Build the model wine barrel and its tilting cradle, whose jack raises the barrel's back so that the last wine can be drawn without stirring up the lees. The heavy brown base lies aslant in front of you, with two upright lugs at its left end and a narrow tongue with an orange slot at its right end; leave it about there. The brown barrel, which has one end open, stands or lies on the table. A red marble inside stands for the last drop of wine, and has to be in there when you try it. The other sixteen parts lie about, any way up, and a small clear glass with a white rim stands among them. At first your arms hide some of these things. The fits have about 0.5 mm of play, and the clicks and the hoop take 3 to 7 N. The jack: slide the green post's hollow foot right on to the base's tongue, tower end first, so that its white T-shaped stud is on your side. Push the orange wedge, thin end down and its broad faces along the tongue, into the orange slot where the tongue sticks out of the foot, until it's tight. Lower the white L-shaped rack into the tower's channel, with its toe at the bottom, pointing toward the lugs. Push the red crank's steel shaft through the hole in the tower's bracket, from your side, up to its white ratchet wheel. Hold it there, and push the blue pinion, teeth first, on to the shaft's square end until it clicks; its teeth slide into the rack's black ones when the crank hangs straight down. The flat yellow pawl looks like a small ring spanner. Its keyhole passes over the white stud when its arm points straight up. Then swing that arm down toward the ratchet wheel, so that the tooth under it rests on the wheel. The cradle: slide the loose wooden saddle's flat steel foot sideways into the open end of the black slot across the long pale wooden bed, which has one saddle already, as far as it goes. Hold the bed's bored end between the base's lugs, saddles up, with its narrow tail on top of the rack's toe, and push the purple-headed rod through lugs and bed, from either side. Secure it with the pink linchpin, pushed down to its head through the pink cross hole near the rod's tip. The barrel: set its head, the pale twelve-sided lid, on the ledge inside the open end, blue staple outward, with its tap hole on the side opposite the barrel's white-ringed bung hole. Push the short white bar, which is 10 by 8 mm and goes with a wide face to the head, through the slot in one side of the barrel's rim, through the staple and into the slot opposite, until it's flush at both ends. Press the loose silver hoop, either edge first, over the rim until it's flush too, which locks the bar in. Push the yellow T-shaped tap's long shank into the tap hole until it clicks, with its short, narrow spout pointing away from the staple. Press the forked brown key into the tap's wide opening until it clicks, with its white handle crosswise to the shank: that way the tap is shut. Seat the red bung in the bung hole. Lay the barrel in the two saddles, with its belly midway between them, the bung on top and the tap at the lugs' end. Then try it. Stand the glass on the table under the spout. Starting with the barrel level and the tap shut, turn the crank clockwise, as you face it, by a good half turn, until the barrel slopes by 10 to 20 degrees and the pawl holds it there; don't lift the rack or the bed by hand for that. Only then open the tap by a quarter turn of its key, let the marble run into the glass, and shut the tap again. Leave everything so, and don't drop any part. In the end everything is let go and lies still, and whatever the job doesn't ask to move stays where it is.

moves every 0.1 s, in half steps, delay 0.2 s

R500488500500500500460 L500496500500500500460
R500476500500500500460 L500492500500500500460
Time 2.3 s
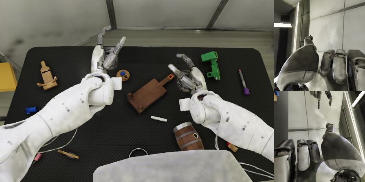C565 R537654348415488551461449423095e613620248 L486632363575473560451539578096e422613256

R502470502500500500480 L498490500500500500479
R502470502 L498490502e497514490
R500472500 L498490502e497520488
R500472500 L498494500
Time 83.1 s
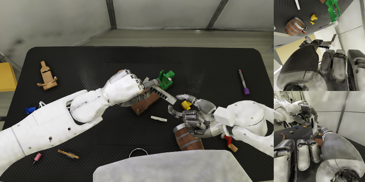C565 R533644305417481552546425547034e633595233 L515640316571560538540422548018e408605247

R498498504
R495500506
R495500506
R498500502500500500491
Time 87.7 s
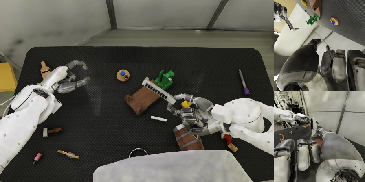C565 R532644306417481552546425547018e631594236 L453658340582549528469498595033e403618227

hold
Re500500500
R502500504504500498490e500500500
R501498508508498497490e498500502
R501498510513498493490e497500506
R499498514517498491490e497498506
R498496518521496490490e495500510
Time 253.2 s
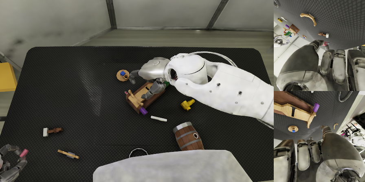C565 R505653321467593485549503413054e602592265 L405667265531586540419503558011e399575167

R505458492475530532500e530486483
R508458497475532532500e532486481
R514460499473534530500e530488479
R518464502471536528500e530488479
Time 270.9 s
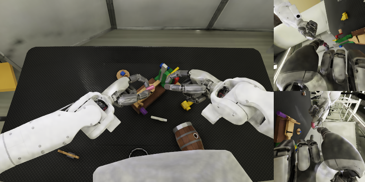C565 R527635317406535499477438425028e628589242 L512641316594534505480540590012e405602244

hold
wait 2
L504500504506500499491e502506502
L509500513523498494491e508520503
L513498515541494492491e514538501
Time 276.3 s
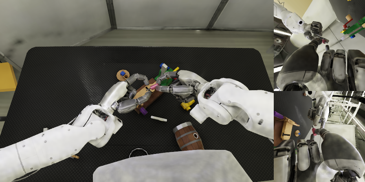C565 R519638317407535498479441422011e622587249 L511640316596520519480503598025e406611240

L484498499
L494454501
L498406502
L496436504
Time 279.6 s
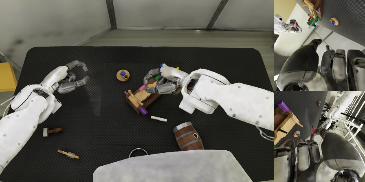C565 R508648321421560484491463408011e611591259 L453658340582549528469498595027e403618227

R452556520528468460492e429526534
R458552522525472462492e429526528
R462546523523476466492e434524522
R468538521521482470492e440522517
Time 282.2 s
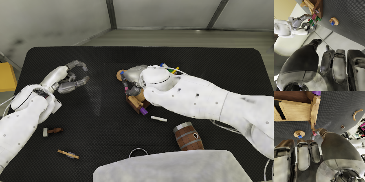C565 R492672330472596493518499402011e582601271 L453658340582549528469498595027e403618227

R500508500
R500510500
R500500500
R500500500
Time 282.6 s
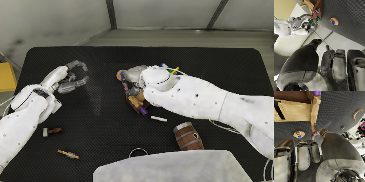C565 R491673330471596493518499402011e582601271 L453658340582549528469498595027e403618227

hold
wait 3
R502500500500498502492
R502500500498496504492
R502504500
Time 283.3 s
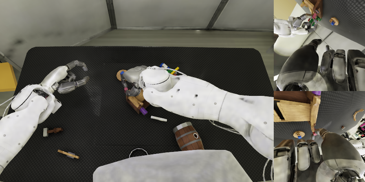C565 R491673330471596493519499402011e581602271 L453658340582549528469498595027e403618227

R502508500
R502510500
R500500500
R500500500
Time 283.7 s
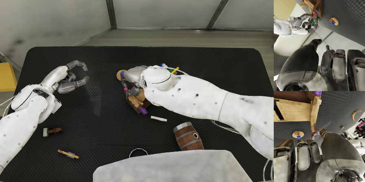C565 R491673330470595492520498402011e582602271 L453658340582549528469498595027e403618227

hold
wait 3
R500500500500502504492
R500500500497504508492
R502500500497506508492
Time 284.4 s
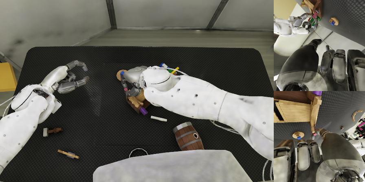C565 R491674330470595492520498402011e581602271 L453658340582549528469498595027e403618227

R502500500497506508492
R500504500497504506492
R500506498
R500508498
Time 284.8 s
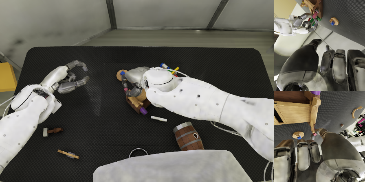C565 R491674330465593491517497401011e583604270 L453658340582549528469498595027e403618227

R502510500
R502510500
R502504500
hold
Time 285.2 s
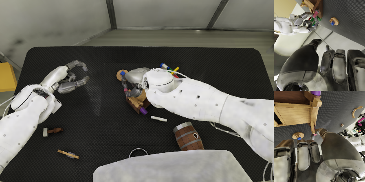C565 R491675330464593491516497401011e583604270 L453658340582549528469498595027e403618227

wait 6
R502502500500500500514
R502502502500500500508
R504502502500500500513
R502498498500500500508
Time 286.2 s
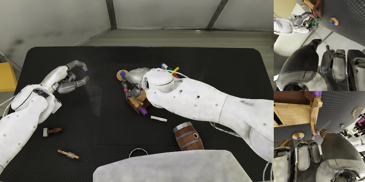C565 R491675330464593491517497401011e583605270 L453658340582549528469498595027e403618227

R502498498500500500505
R502496500
R506490503
R508482503
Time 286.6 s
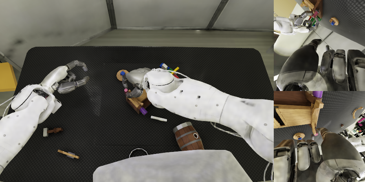C565 R492675330464593491516497401022e583604270 L453658340582549528469498595027e403618227

R512470503500500500507
R518460506500500500507
R512426505
R504398502
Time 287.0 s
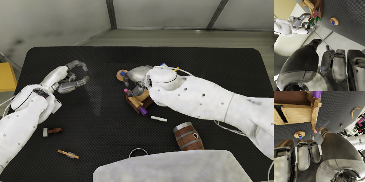C565 R494671331465593491517497401026e586601270 L453658340582549528469498595027e403618227

R500434502e510458503
R500484502e500480502
hold
hold
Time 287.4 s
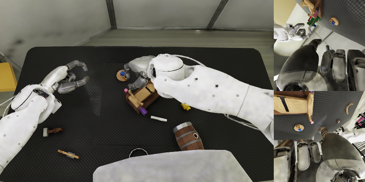C565 R495657331465593491516497401028e589594270 L453658340582549528469498595027e403618227

hold
R510490503495504508500e514504495
R541468508490510523500e554514481
R581444515487516537500e592522460
R609428522488520543500e607522443
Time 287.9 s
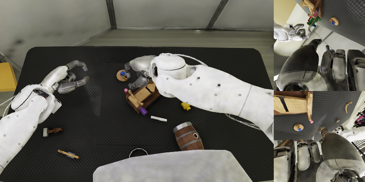C565 R496656331462592491515496401028e590594270 L453658340582549528469498595027e403618227

R611428520493520539500e596518438
R579450513498514526500e562510455
R534482505499506510500e524504482
R506498501
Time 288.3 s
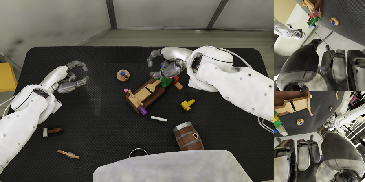C565 R515642335436576490505491400028e610598259 L453658340582549528469498595027e403618227

hold
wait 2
R512504505500502504500e505506494
R543516516499510516500e520524478
R590534528502520528500e538544453
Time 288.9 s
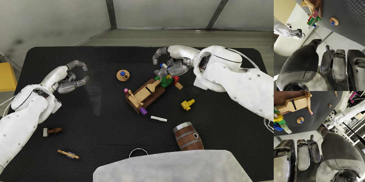C565 R519640335432573492502491400028e614600256 L453658340582549528469498595027e403618227

R636552532505528533500e550552432
R673564523509534531500e554548416
R690566507512536521500e552536410
R686560490515532511500e546520416
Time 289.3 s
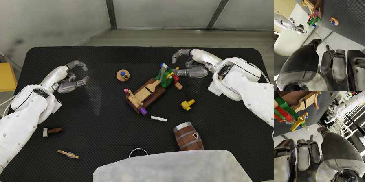C565 R541647341418557506488493401028e621607246 L453658340582549528469498595027e403618227

R654546479514524503500e534506433
R596526482508514501500e520500460
R537508491e507500485
R506502499
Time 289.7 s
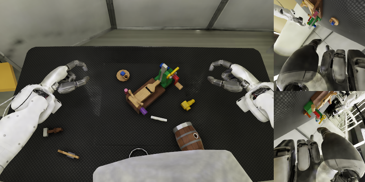C565 R575658339418549528469501405028e629612231 L453658340582549528469498595027e403618227

hold
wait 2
L501504492501502506500e496494498
L505516468502512520500e483478490
L504530436503522538500e470456481
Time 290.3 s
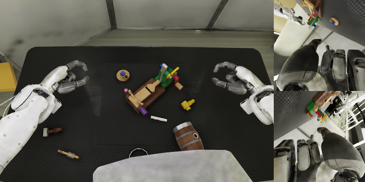C565 R578658339418549529467502406028e630612229 L453658339582550528469498595027e402617226

L496544403501530552500e459434468
L483558374499534560500e456418458
L467562349499536560500e458408448
L457558332497536554500e467404439
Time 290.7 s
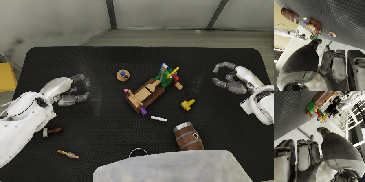C565 R578658339418549529467502405028e630612229 L454666323567573514490490599027e396607221

L455548325494534548500e476406436
L458532334493528538500e488414435
L468516357494522528500e495428439
L480508390494516518500e500446454
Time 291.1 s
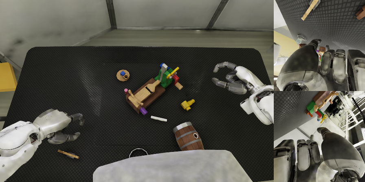C565 R578658339418549529467502405028e630612229 L446677286536593498520495598027e390588209

L489502437497508508500e502468472
L496500478e501488488
hold
hold
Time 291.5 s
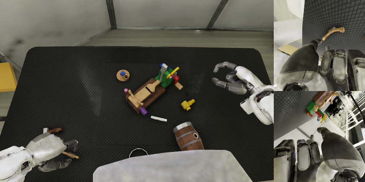C565 R578658339418549529467502406028e630612229 L443679267525596492530501595027e389578201

hold
hold
L504510498502500502495
L506522497502498502495
L510526497
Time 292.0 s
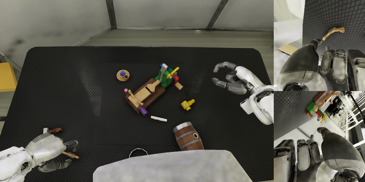C565 R578658339418549529467502406028e630612229 L443680267525597492530500595027e389578201

L510526497
L508522497
L508520499
L506516499500500500494
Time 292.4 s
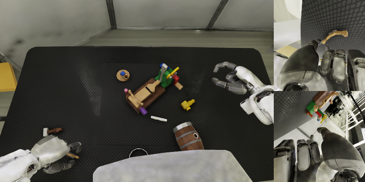C565 R578658339418549529467502406028e630612229 L444684266524597493529500596025e389581203

L506510499500500500494
L504506498500500500491
L504504498500500500494
L504502500500500500494
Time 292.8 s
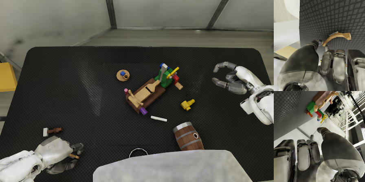C565 R578658339418549529467502406028e630612229 L446687266524597493529500596016e389583205

L506502501
L504502498500500500493
L500502496
hold
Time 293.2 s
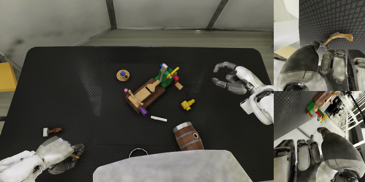C565 R578658339418549529467502406028e630612229 L447688266524597493529500596006e389584205

hold
L500492500
L500482500
L500438500
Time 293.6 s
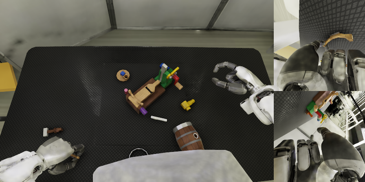C565 R578658339418549529467502406028e630612229 L447688266524597493529500596006e389583204

L498400500
L496436502
L498484502
hold
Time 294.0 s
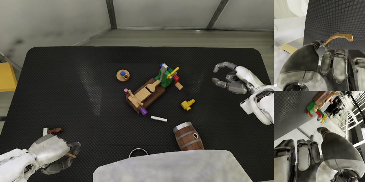C565 R578658339418549529467502406028e630612229 L447675266524597493529500596006e390576199

hold
L505500507e500506504
L520502524501500494497e497522516
L542500546501502490497e495542534
L566496566499506488497e497558552
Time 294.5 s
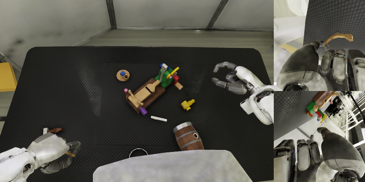C565 R578658339418549529467502406028e630612229 L448674267525597493529500596006e390577200

L585488582499510486497e504566573
L605476587501514486497e512564589
L623462591501516488497e525554607
L631450590499520492497e538540620
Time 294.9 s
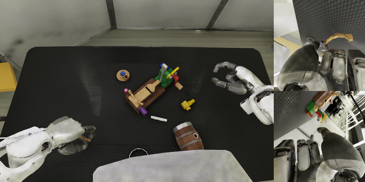C565 R578658339418549529467502406028e630612229 L462672282533594491534498594006e390588212

L636440578500524496497e551522625
L633432562500526498497e560502620
L624430549502526502497e565486608
L611434536503524506497e566476592
